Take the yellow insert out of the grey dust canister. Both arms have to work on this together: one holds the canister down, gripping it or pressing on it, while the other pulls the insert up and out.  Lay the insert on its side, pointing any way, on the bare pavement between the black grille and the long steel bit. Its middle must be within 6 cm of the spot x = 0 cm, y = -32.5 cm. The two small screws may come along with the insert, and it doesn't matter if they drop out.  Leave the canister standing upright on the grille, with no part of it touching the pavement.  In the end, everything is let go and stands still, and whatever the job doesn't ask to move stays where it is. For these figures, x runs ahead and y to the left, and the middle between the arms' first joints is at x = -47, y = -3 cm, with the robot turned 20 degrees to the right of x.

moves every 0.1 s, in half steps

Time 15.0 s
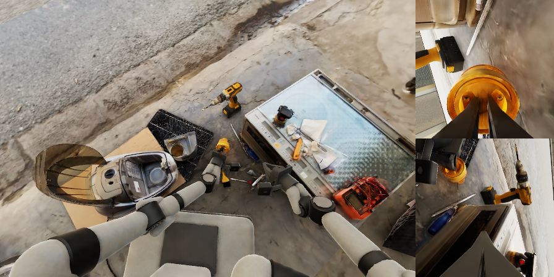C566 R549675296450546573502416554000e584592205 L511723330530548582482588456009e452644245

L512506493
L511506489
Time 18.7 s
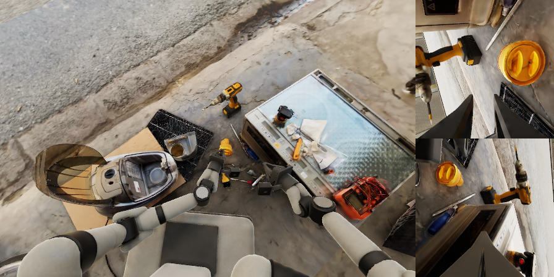C566 R550674297450546574503416554000e584591205 L509705319531547582483588456021e429651235

hold
hold
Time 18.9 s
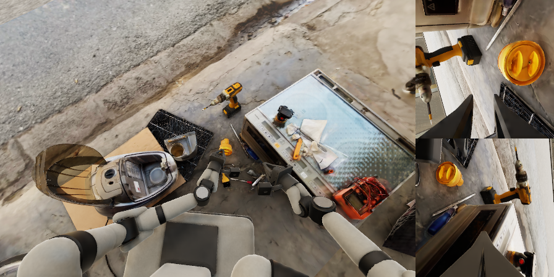C566 R550674297450546574503416554000e584591205 L509705319531547582483588456021e429651235

hold
hold
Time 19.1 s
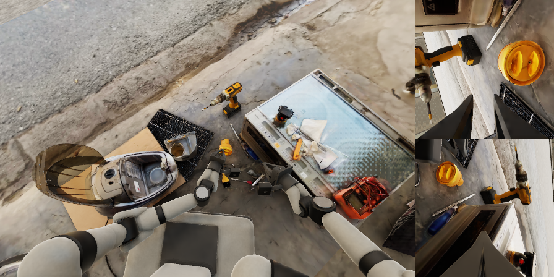C566 R550674297450546574503416554000e584591205 L509705319531547582483588456021e429651235

hold
hold
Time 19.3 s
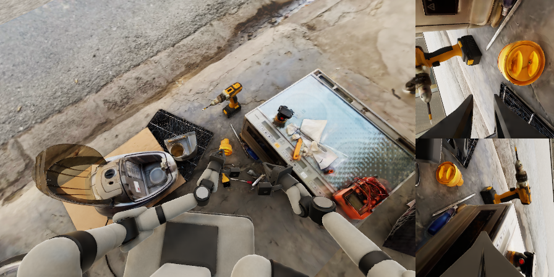C566 R550674297450546574503416554000e584591205 L509705319531547582483588456021e429651235

done
